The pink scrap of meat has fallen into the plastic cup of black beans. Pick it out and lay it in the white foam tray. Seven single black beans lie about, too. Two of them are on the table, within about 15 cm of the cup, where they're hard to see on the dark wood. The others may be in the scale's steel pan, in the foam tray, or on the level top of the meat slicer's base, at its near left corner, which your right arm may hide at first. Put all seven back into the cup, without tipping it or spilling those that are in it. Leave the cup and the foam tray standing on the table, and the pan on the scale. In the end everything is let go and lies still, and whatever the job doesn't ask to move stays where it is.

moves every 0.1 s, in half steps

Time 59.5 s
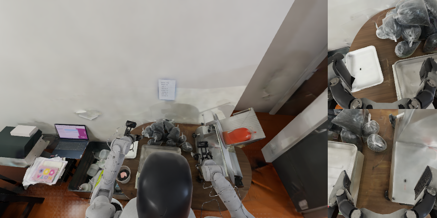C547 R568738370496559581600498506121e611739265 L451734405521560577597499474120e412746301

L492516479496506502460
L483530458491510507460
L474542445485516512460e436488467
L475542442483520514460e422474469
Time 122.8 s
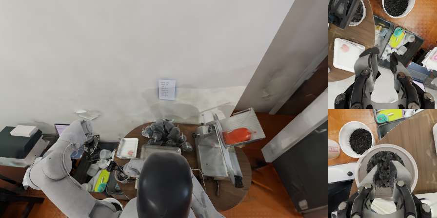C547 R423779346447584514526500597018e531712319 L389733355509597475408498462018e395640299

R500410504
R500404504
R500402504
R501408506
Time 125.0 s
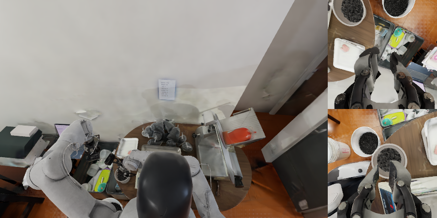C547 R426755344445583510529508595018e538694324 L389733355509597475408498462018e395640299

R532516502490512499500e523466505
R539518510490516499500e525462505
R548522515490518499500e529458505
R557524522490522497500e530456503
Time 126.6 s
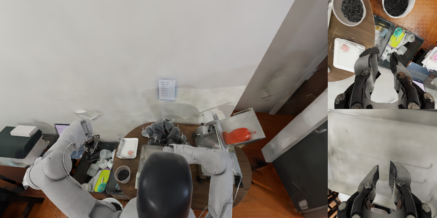C547 R506766374483591537598517503018e564656316 L389733355509597475408498462018e395640299

R670486525503560488500e534456466
R668484511501558488500e532458466
R663482498501558490500e530462464
R653480487501556490500e530464464
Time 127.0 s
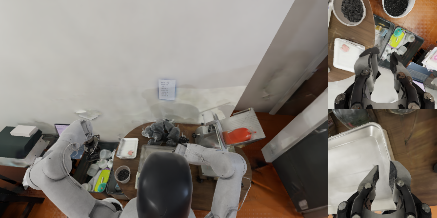C547 R539763375507592539592510461018e571648310 L389733355509597475408498462018e395640299

R642480476499552490500e528470467
R627482468499548490500e526472467
R615482463497542492500e523476469
R596486459497538494500e519478472
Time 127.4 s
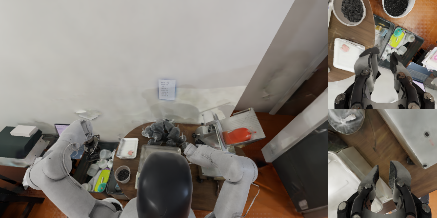C547 R563760368524592532574504433018e576643304 L389733355509597475408498462018e395640299

R584486462497534494500e517482474
R566490464497528494500e514486478
R551490472500522496500e512490483
R536494478498516498500e509492487
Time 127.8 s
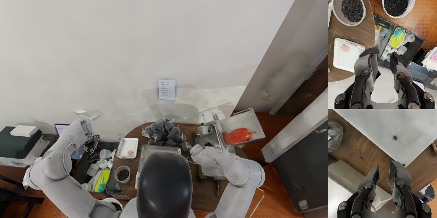C547 R576759362532592525560501420018e578641300 L389733355509597475408498462018e395640299

R523496485498508498500e505496491
R509498495e502498498
hold
hold
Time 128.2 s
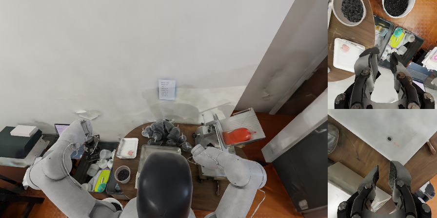C547 R577758360533592523558500419018e579641299 L389733355509597475408498462018e395640299

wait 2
R515518506
R527538511
R537558510
R537564510
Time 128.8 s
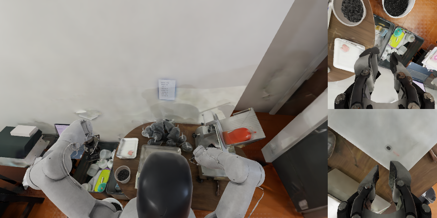C547 R583766363533591524559500419018e581645303 L389733355509597475408498462018e395640299

R525546505
R521540504
R525544509
R525548505
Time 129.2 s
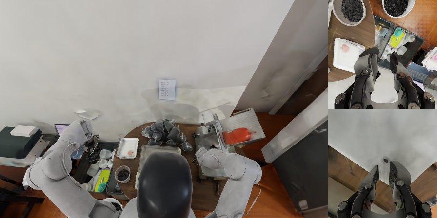C547 R588774364533591524558500419018e583651307 L389733355509597475408498462018e395640299

R518540502
R508526501
R502516500
R498508500500500500481
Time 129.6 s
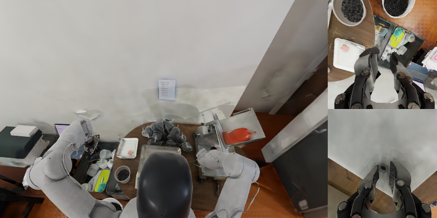C547 R590778364533591523558500419014e584654309 L389733355509597475408498462018e395640299

R498504500500500500481
R498504500500500502491
R498502500500500502493
R498502500500500500493
R498502500500500500493
R490476499
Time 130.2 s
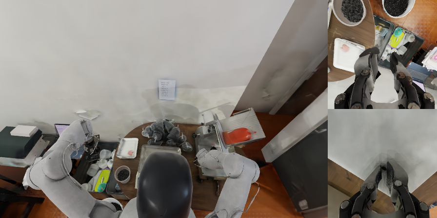C547 R590778364533592523558500418008e584653309 L389733355509597475408498462018e395640299

R482452498
R460430501
R441426499
R434432499
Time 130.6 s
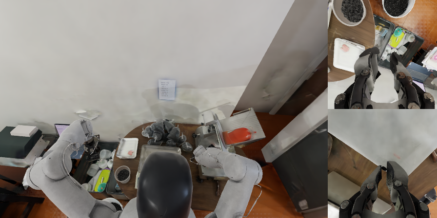C547 R581766363533592522557500418008e581646304 L389733355509597475408498462018e395640299

R436440499
R462464500
R486484502
hold
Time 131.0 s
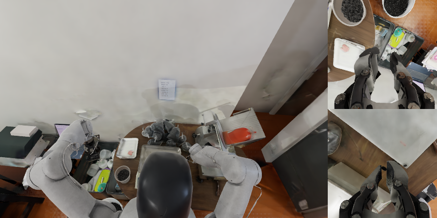C547 R575760363533592523558500419008e577642302 L389733355509597475408498462018e395640299

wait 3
R496498504502498500493e498500500
R482498518504492500493e494502505
R460494535506480501493e487504508
R435494550508470503493e479504512
R412492558511462505493e474508517
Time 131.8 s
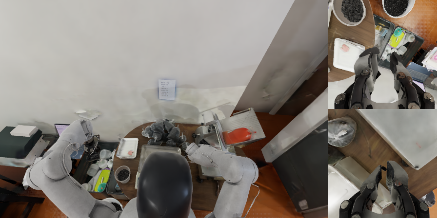C547 R566759370527590533570504429008e574643304 L389733355509597475408498462018e395640299

R388492563513454505493e468510520
R366490561511446505493e464512522
R343490552511440505493e459516525
R323490540511436505493e457518525
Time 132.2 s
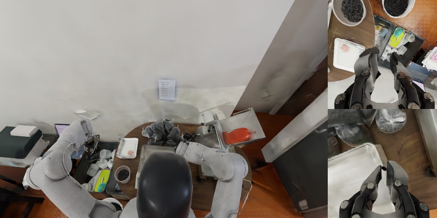C547 R538756382509587548592511463008e567645308 L389733355509597475408498462018e395640299

R309492522509432505493e452520524
R301492504507428505493e450522522
R301492484504426504493e450522522
R303492464504426502493e450524520
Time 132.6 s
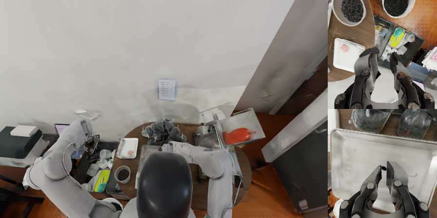C547 R499754382481585550598514515008e557649312 L389733355509597475408498462018e395640299

R311492447506428501493e450526518
R323494431506430499493e451526516
R340494423504432498493e451528514
R354494420504438496493e453528511
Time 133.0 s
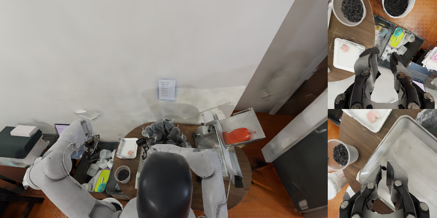C547 R465752368460583538579510561008e547654314 L389733355509597475408498462018e395640299

R375492424508444495493e457526509
R391492424508448497493e462524506
R412492433506456497493e466520504
R429494444506464495493e470518503
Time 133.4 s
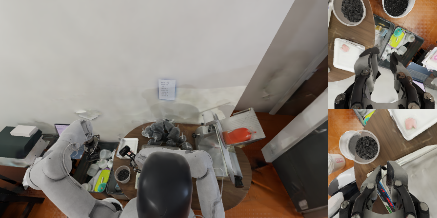C547 R445751354451583527553503585008e540658315 L389733355509597475408498462018e395640299

R445494456506472495493e476516503
R460496464504480498493e484512502
R476498481502488500493e490508501
R489500491e496504500
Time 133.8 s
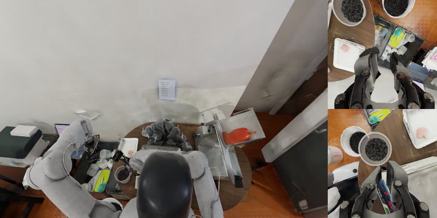C547 R438750349450583523542500591008e537660315 L389733355509597475408498462018e395640299

hold
hold
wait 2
R480522498
R461544496
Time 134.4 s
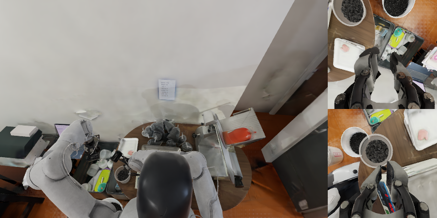C547 R436752348449583523542500591008e535662316 L389733355509597475408498462018e395640299

R471536493
R475540497e488552517
R468550502e482568518
R467556490
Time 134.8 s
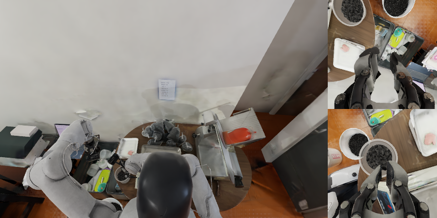C547 R429761348449583523541500591008e530673318 L389733355509597475408498462018e395640299

R471558491
R476566499
R481562496
R485564490
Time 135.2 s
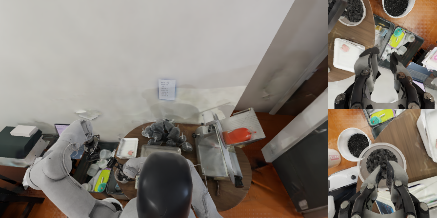C547 R425773348450583524541499591008e526686319 L389733355509597475408498462018e395640299

R485568496
R491548493
R495540492
R496542500e500552496
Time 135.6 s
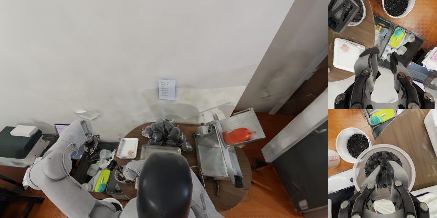C547 R423781347449583523541499591008e526697319 L389733355509597475408498462018e395640299

R500534498498502500514
R499514494496502500512
R502502502500502500509
R502502504
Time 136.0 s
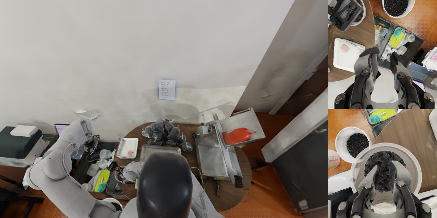C547 R423785347450583523542500591019e526702319 L389733355509597475408498462018e395640299

hold
hold
hold
R502470502
R504442502
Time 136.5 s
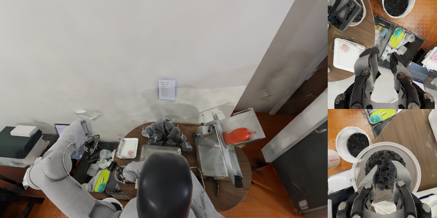C547 R423782347450583523542500591019e527700320 L389733355509597475408498462018e395640299

R510412503
R516402502
R528398503e548452519
R536400502e556454518
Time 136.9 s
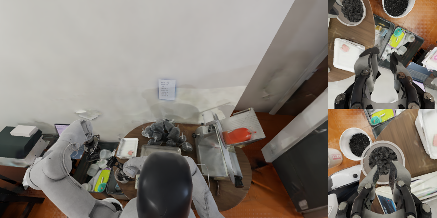C547 R428764347450583523542500591019e534690323 L389733355509597475408498462018e395640299

R548406501
R556410500
R564424501
R564434499
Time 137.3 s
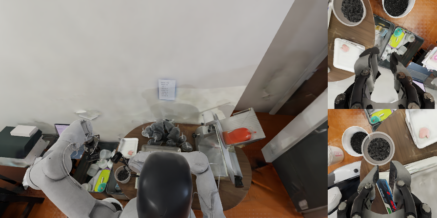C547 R439748346450583523542500591019e547681325 L389733355509597475408498462018e395640299

R540462499
R512484501
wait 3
R504500500e502498500
R510504501498502500500e508494499
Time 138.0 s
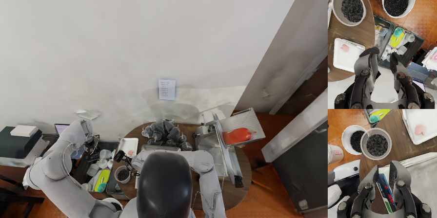C547 R443745346449583523542500591019e552678325 L389733355509597475408498462018e395640299

R521512506494506501500e516490498
R534518514494512501500e522484498
R547522521492518503500e530478497
R559524526492522503500e536474494
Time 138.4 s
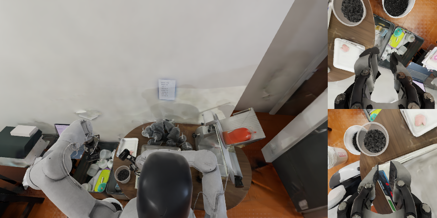C547 R450749348450583523551507586019e556675325 L389733355509597475408498462018e395640299

R572528534490528501500e541472491
R585528537490534501500e545468489
R597530543490538501500e549466486
R612530546490544501500e552464482
